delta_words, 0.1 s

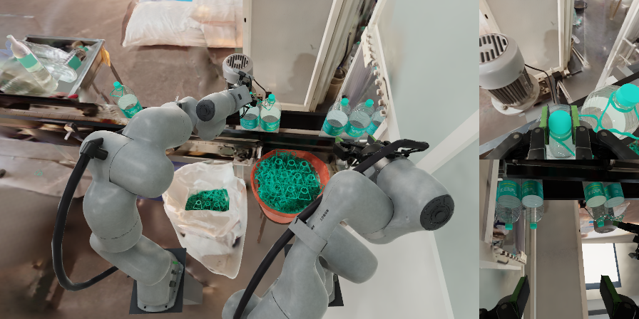R 316 646 441, -7 56 83, -100 -3 -6, 87. L 34 848 813, 44 54 72, 85 -1 -52, 28. Camera 1182, -1 86 50, 100 1 0

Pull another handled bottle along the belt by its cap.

L left 2 up 24 near 3 tipaway 1 tipright 1 close 28
